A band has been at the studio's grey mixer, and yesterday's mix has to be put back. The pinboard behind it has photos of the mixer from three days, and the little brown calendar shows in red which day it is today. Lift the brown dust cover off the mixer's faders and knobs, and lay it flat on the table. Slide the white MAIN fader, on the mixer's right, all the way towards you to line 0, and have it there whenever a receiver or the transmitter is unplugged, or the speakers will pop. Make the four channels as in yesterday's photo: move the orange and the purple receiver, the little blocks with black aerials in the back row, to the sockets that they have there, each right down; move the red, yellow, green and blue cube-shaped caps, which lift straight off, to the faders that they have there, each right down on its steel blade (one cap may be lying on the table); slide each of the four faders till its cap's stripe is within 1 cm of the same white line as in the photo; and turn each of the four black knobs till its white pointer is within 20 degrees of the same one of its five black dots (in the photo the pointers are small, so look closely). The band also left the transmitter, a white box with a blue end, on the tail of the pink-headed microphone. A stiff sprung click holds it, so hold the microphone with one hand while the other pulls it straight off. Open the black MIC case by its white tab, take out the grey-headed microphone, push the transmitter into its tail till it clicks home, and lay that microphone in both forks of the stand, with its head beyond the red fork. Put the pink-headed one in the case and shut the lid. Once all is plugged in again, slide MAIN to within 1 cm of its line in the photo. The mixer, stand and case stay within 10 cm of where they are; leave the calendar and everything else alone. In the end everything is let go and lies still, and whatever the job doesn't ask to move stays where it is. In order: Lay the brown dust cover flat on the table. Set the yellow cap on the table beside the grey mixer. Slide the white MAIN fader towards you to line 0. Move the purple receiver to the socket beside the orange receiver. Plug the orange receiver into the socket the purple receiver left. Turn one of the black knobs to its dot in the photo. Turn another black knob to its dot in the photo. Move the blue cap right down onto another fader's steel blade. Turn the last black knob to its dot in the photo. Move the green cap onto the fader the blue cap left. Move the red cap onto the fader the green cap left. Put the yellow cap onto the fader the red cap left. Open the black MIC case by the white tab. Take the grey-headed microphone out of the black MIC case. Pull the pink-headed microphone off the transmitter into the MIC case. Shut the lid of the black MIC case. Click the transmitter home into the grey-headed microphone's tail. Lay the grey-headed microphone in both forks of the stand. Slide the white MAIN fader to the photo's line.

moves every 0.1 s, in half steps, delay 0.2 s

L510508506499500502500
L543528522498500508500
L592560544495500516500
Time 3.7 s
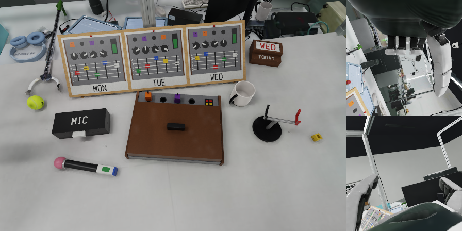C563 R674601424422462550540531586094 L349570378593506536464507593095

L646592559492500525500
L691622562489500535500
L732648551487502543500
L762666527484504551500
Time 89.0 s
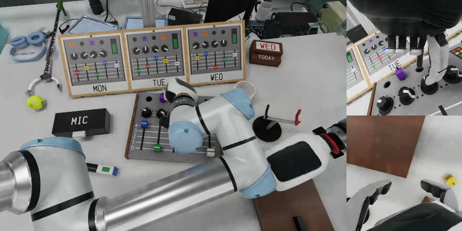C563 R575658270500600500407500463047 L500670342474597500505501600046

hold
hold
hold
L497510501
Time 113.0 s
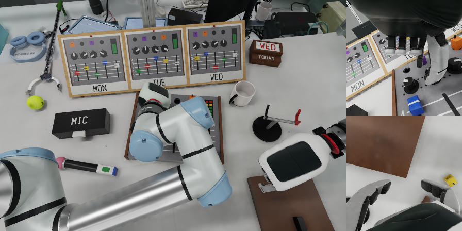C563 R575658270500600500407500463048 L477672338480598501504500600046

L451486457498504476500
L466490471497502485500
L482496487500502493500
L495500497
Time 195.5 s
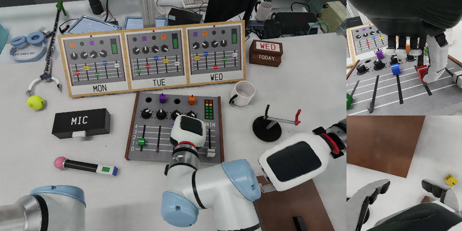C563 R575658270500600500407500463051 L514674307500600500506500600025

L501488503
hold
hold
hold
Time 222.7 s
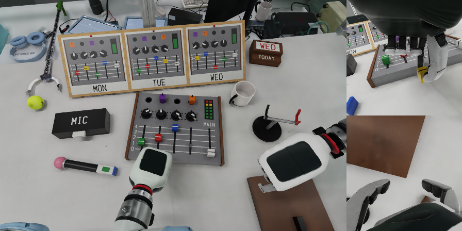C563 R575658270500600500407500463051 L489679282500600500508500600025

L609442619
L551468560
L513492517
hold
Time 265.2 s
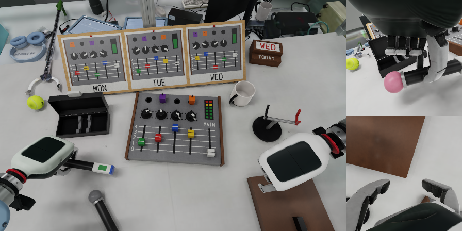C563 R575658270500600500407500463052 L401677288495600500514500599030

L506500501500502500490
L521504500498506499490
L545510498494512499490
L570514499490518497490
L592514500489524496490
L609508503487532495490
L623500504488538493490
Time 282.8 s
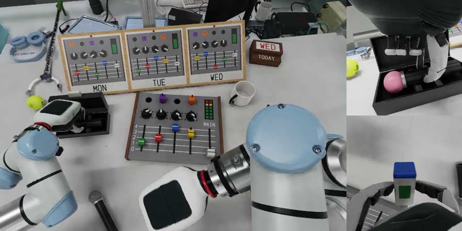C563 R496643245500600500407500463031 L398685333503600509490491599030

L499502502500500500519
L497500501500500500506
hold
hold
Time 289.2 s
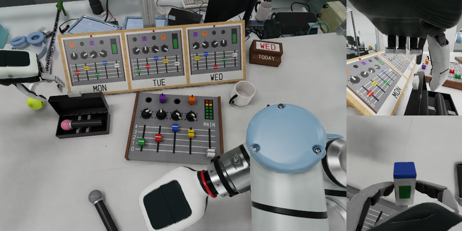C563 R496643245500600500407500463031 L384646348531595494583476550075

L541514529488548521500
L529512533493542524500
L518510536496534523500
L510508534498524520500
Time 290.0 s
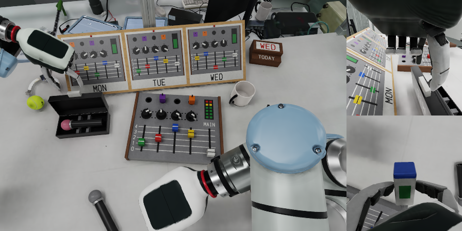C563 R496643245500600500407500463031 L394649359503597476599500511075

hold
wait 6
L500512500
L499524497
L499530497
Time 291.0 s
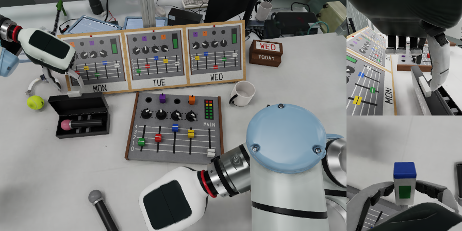C563 R496643245500600500407500463031 L395650358502597476599500510075

L499532497
L498534496
L497524498
L497518498
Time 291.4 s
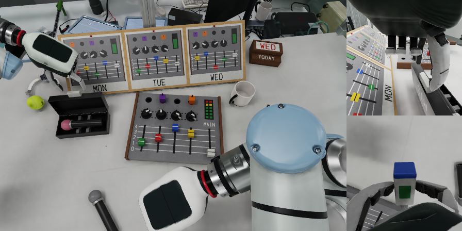C563 R496643245500600500407500463031 L395654358502597477600501510075

L497518498
L499518497
L499516497
L497508498
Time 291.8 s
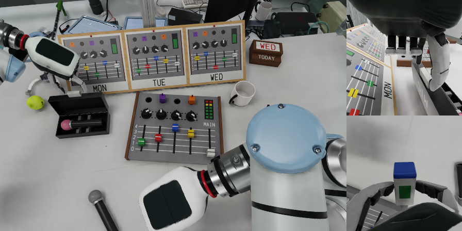C563 R496643245500600500407500463031 L395658358502597477600501510075

L497506498
L496502500498500499495
L497502501498500499495
L497502501500500500492
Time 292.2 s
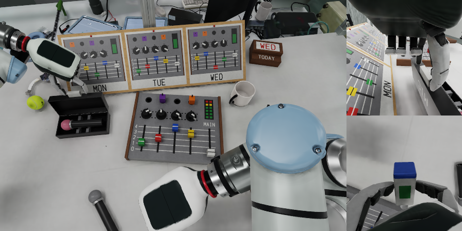C563 R496643245500600500407500463031 L395659358502597476600501510075

L500498500501500498492
L500500500501500498492
L498502499498500499492
L497502501499500502492
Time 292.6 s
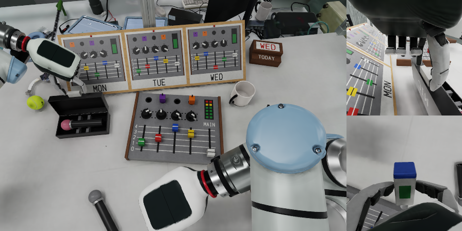C563 R496643245500600500407500463031 L395659358502597477600500510068

L498500499500500500492
L500498500500500500492
L500498500500500500492
L499500502500500500492
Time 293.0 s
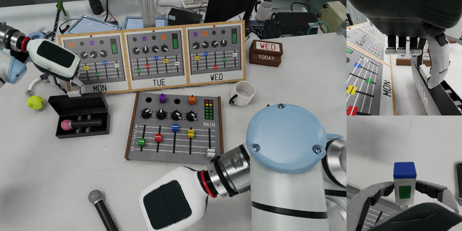C563 R496643245500600500407500463031 L395660358502597476600500510055

L499500502502500501492
L499500502500500500492
L500498500500500500495
L500498500500500500495
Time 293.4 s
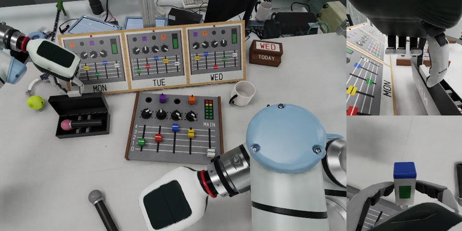C563 R496643245500600500407500463031 L395660358502597476600500510049

L500494488511500502506
L499490478518500501500
L499490474521500500500
L501492475522500501500
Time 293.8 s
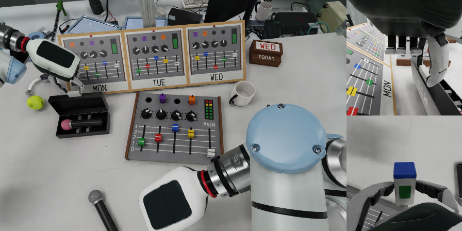C563 R496643245500600500407500463031 L395659357502598479600500510049

L503492471526500503500
L504494477521500503500
L504500477520500502500
L505500475522500501500
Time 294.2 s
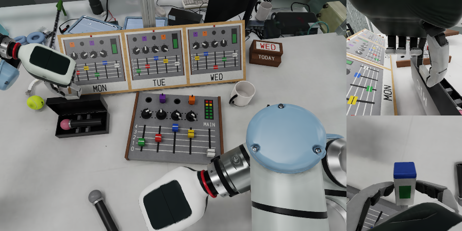C563 R496643245500600500407500463031 L395657352500600494600500510049

L505500475521500500500
L505500475521500500500
L505502475522500501500
L505500475520502502500
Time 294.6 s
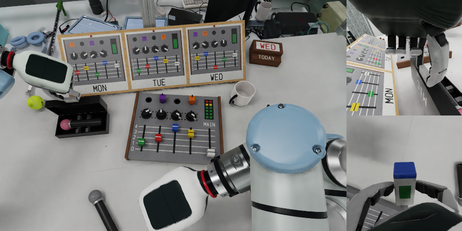C563 R496643245500600500407500463031 L395657348499600507599500510049

L505504475520500502500
L504504472522500501500
L505504475522500501500
L504504477520500502500
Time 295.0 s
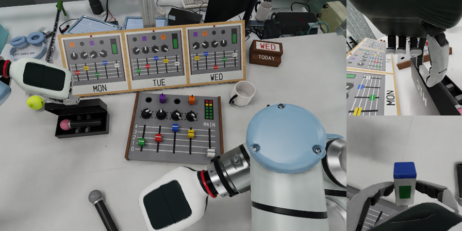C563 R496643245500600500407500463031 L395656344498598519599500510049

L505506475521500503500
L506506473520500502500
L505510475522502501500
L504510472522500501500
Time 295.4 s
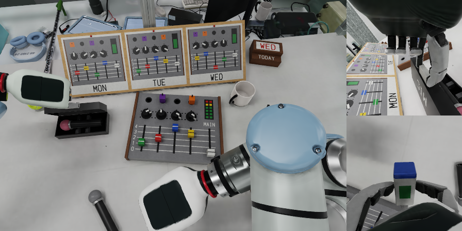C563 R496643245500600500407500463031 L396657339496594533599500510049

L505508475520500502500
L504510477520500502500
L504512477522502501500
L505512475522502501500
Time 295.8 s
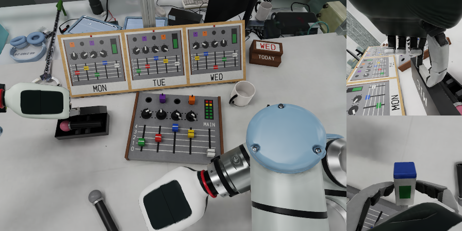C563 R496643245500600500407500463031 L396658335495589545599500510049

L504514477520500502500
L505516475521500503500
L504516477520500502500
L502518476520500502500
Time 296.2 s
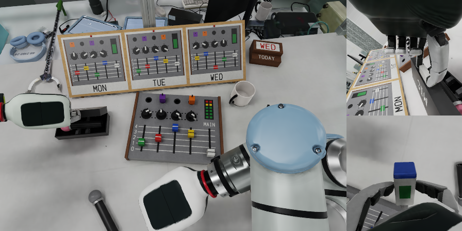C563 R496643245500600500407500463031 L397660332494582557600500510049

L502520476522500501500
L502518476520500502500
L503520479520500502500
L502520480520500502500
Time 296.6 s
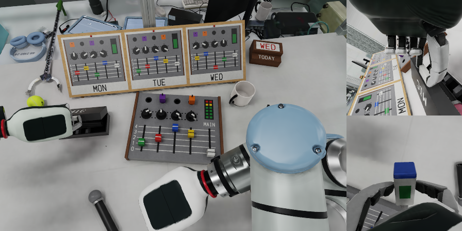C563 R496643245500600500407500463031 L397663328493573568600500510049

L502520480520500502500
L502520480520500502500
L502524480522500501500
L502522480520500502500
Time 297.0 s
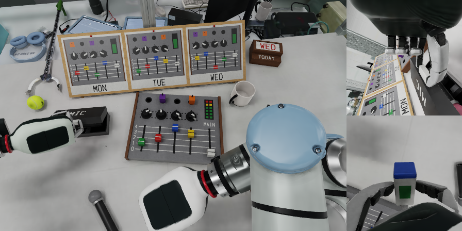C563 R496643245500600500407500463031 L397665325492564576599500510049

L503522483520500502500
L503524483521500503500
L503524483520500502500
L502526485520500502500
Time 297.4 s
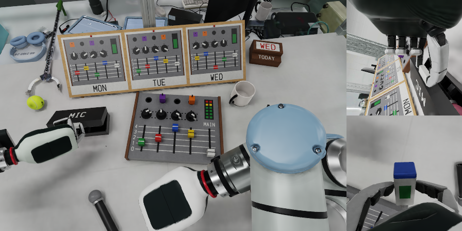C563 R496643245500600500407500463031 L398669322491554584599500510049

L501528487521500500500
L501528487521502500500
L502526489520500502500
L503526490521500503500
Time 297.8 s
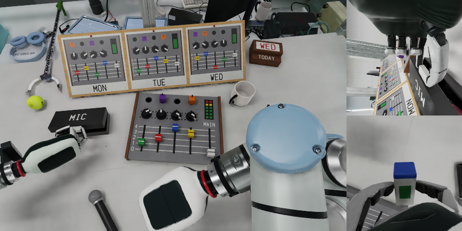C563 R496643245500600500407500463031 L398673319491541591599500510049

L503528490521500503500
L502524492518500501500
L501518494513500501500
L501516494512500500500
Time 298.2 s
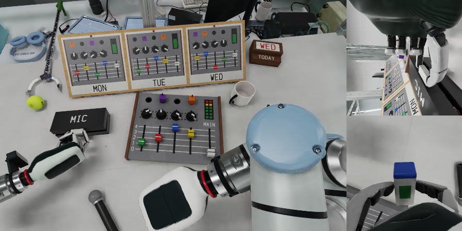C563 R496643245500600500407500463031 L398677318490529595599500510049

L500508496506502501500
L501506498
L501502498500500500531
L501502498500500500531
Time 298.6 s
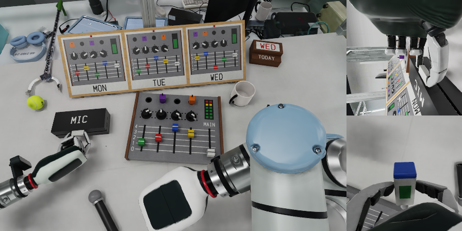C563 R496643245500600500407500463031 L399679318490523597600500510049

L501502498500500500517
L501502498500500500505
hold
hold
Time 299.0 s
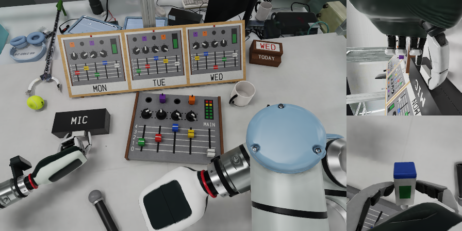C563 R496643245500600500407500463031 L399679317490523597600500510068

hold
L502494489
L503486479
L503480474
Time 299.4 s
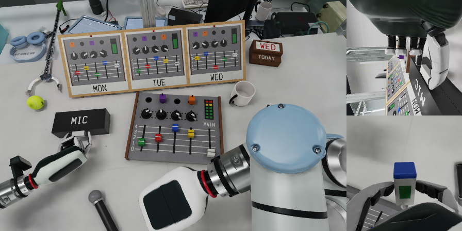C563 R496643245500600500407500463031 L399679317490523597599500510068

L502480476
L502480476
L501480475
L501476482500500500495
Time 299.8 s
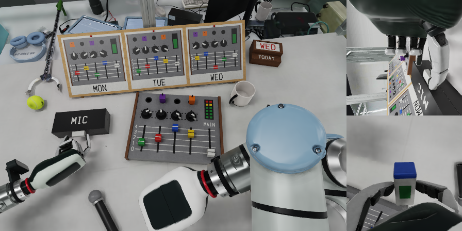C563 R496643245500600500407500463031 L399676313490523597600500510068

L501472487500500500495
L501470491500500500492
L500482493500500500495
L498492499500500500492
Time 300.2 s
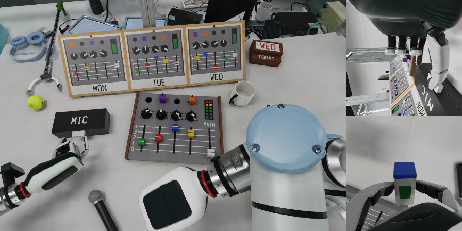C563 R496643245500600500407500463031 L400672310490523597600500510067

L500500500500500500492
L500500500500500500492
hold
hold
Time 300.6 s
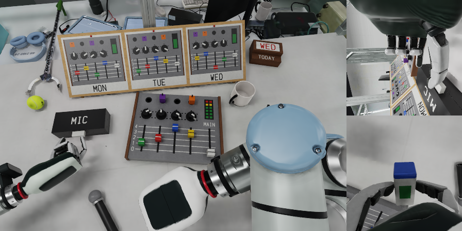C563 R496643245500600500407500463031 L400671309491523597600500510056

hold
hold
L505502496497498498500
L518510485485496494500
L538522467471494490500
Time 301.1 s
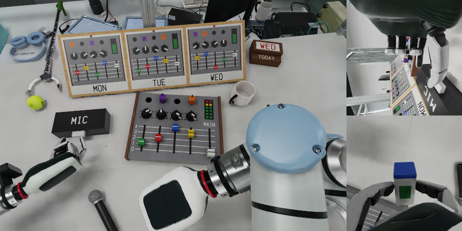C563 R496643245500600500407500463031 L399671309490523597600500510054

L556530447458490485500
L571532426447486481500
L575526407440482477500
L577518392436480474500
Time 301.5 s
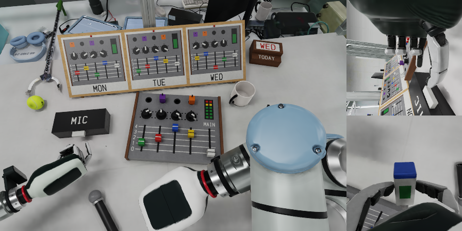C563 R496643245500600500407500463031 L406675303488541590599496515054

L570506383438480476500
L564496382439480478500
L553486389444480481500
L544482405452482484500
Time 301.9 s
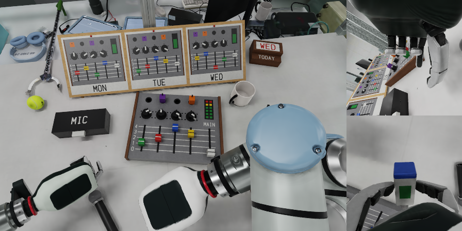C563 R496643245500600500407500463031 L419678283487574566595490530054

L532480426464486486500
L518486453477490491500
L509492477490496497500
L503498495
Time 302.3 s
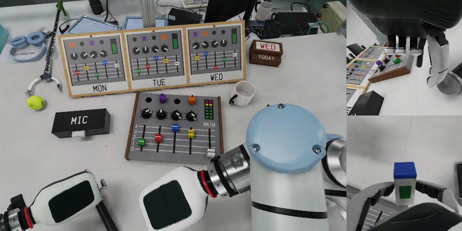C563 R496643245500600500407500463031 L426675267490591541590491542054

hold
hold
hold
L506504490495496497500
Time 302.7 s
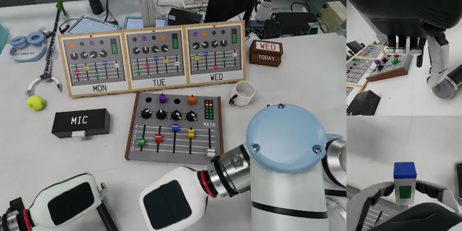C563 R496643245500600500407500463031 L426675265490592539590492543054

L520514458479490492500
L535526421461482487500
L547526395449478484500
L547522400451478485500
L535510428465482489500
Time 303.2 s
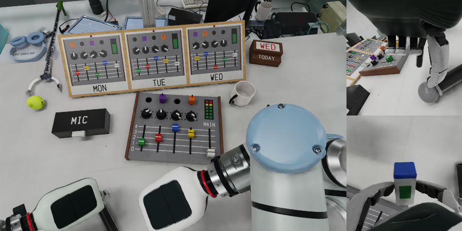C563 R496643245500600500407500463031 L430678257492597524586495551054

L517504466482492494500
L504500489
hold
hold
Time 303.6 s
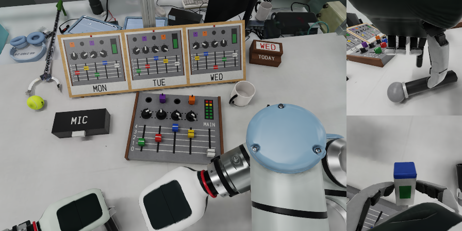C563 R496643245500600500407500463031 L436680245497600504581500559054

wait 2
L500512500502500501514
L500524500502500501514
L500530500500500500507
L500530500
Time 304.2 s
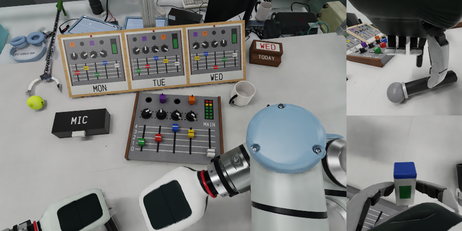C563 R496643245500600500407500463031 L436681245497600504581500559057

L499530502
L499528502
L499524502
L500516500
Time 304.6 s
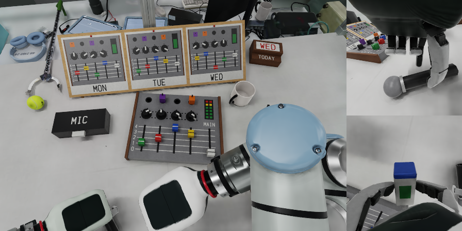C563 R496643245500600500407500463031 L436686245497600504581500559059

L502512501
L502506501
hold
L502500501501500498460
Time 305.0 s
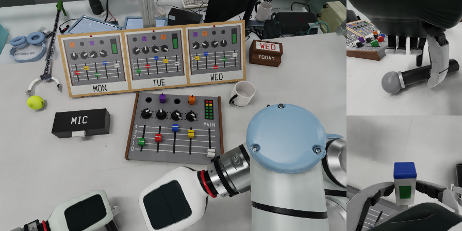C563 R496643245500600500407500463031 L435689245497600504581501559059

L500500500500500500460
L500500500500500500460
L500500500500500500475
L500500500500500500475
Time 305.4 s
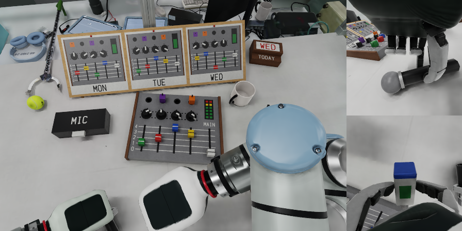C563 R496643245500600500407500463031 L436689245497600504581500559029

L500500500500500500475
L501488498
L501476498
L501472498
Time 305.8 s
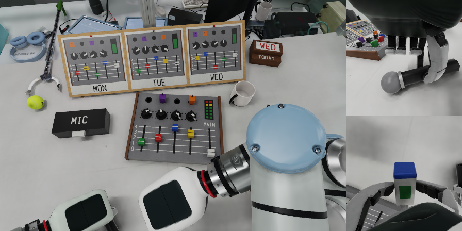C563 R496643245500600500407500463031 L436689245497600504581500559029

L500472500
L500470500
L502470501
L500470500
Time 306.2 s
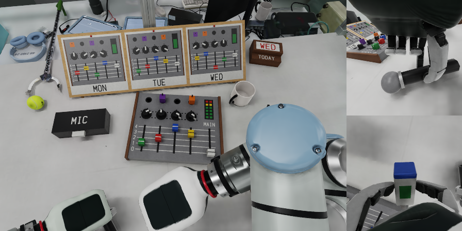C563 R496643245500600500407500463031 L435685245497600504581501559029

L500470500
L502470501
L502484501
L502492501
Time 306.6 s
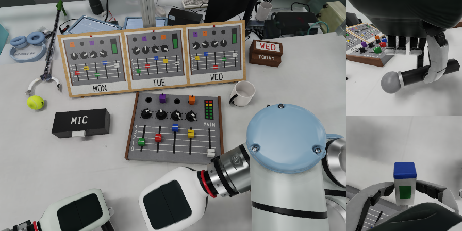C563 R496643245500600500407500463031 L435680245497600504581501559029

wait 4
L507500504
L522504510501504498490
L542510524499506497490
L562512541499508495490
